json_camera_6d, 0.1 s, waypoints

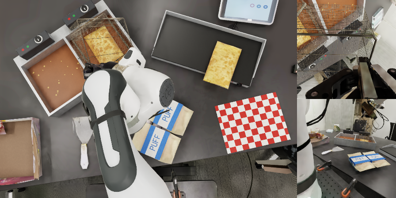R -200 -109 739, -72 -28 64, -70 29 -66, 5. Camera 1072, -5 -13 -99
{"arm": {"position": [-0.200, -0.109, 0.739], "rotation": [0.000, 0.916, 0.402, -0.697, 0.288, -0.656], "gripper": 0.005}}

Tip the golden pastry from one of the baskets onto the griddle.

{"arm": {"position": [-0.240, -0.098, 0.749], "rotation": [0.104, 0.901, 0.421, -0.775, 0.339, -0.533], "gripper": 0.000}}
